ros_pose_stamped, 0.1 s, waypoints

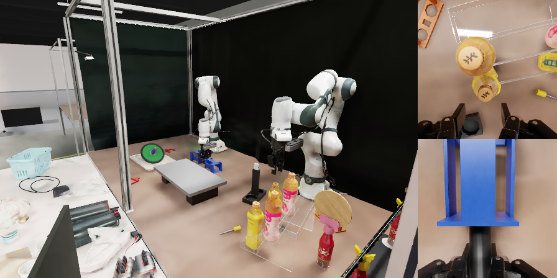R 262 -268 33, -2 2 -100, 100 -5 -2, 27. L 404 558 286, 0 0 -100, 99 10 0, 52. Camera 1284 1222 755, -56 -78 -28, -82 58 0
right_pose: {position: {x: 0.2620, y: -0.2683, z: 0.0327}, orientation: {x: -0.726, y: -0.688, z: -0.001, w: 0.013}}
right_gripper: {position: 0.0273}
left_pose: {position: {x: 0.4044, y: 0.5577, z: 0.2864}, orientation: {x: 0.670, y: 0.743, z: 0.000, w: 0.000}}
left_gripper: {position: 0.0516}

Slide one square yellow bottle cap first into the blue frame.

right_pose: {position: {x: 0.2660, y: -0.2737, z: 0.0629}, orientation: {x: -0.719, y: -0.695, z: -0.002, w: 0.000}}
right_gripper: {position: 0.0000}
left_pose: {position: {x: 0.4045, y: 0.5578, z: 0.2864}, orientation: {x: 0.669, y: 0.744, z: 0.001, w: 0.000}}
left_gripper: {position: 0.0517}
